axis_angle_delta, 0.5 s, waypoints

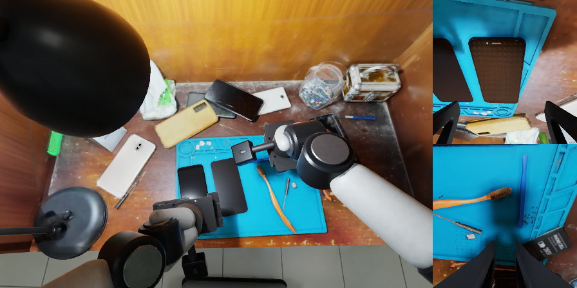R 554 -66 87, 2 -4 -100, 98 21 1, 19. L 437 134 86, 33 5 -94, -19 98 -1, 80. Camera 373 69 635, 37 2 -93, 2 -100 -1

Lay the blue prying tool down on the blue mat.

right position: 0.0 0.0 0.0; rotation: -0.15 0.73 -0.67 0.7; gripper: 2.0
left position: -0.1 0.3 0.0; rotation: 0.36 0.20 0.91 1.1; gripper: 8.1
